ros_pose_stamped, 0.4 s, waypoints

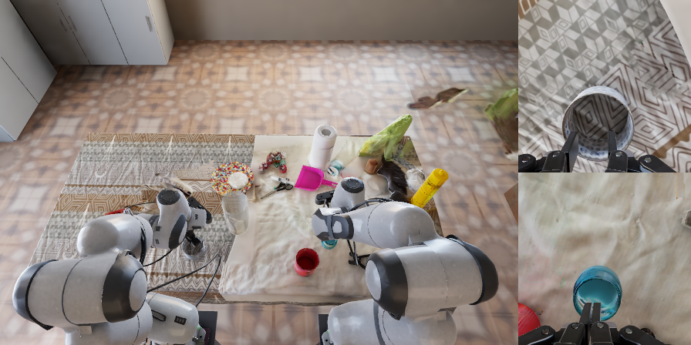R 361 -263 101, 0 0 -100, 30 -96 0, 4. L 317 292 95, 1 1 -100, -68 -73 -1, 31. Camera -153 -9 1253, 57 3 -82, 3 -100 -2
right_pose: {position: {x: 0.3614, y: -0.2627, z: 0.1007}, orientation: {x: 0.989, y: 0.150, z: 0.001, w: 0.001}}
right_gripper: {position: 0.0042}
left_pose: {position: {x: 0.3171, y: 0.2924, z: 0.0951}, orientation: {x: -0.931, y: 0.365, z: -0.002, w: 0.004}}
left_gripper: {position: 0.0306}

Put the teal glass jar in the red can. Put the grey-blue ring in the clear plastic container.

right_pose: {position: {x: 0.3595, y: -0.2647, z: 0.0667}, orientation: {x: 0.989, y: 0.148, z: -0.001, w: 0.000}}
right_gripper: {position: 0.0039}
left_pose: {position: {x: 0.3131, y: 0.2923, z: 0.0571}, orientation: {x: -0.930, y: 0.369, z: 0.002, w: 0.001}}
left_gripper: {position: 0.0300}
